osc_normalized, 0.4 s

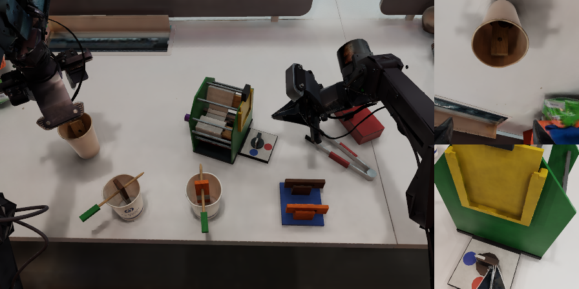R 506 -83 99, 4 86 -51, 100 -3 3, 0. L 477 351 210, 32 19 -93, -50 87 0, 59. Camera 8 8 711, 57 5 -82, 4 -100 -4

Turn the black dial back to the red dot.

[0.004, -0.035, -0.099, -0.015, 0.011, 0.083, 1.00, 0.000, 0.000, 0.000, 0.000, 0.000, 0.000, -0.36]
